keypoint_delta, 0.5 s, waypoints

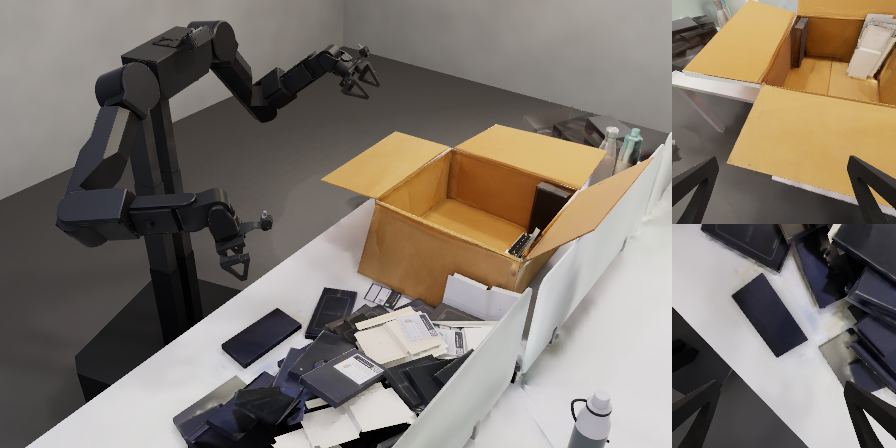R -224 968 1253, 23 97 5, 21 0 -98, 99. L 113 862 2024, 78 53 -32, -39 1 -92, 99. Base. Camera 1249, 0 56 83, 100 0 0

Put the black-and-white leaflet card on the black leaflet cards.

R501500499497499502499500502 L499500500501500499502499499 B522509500
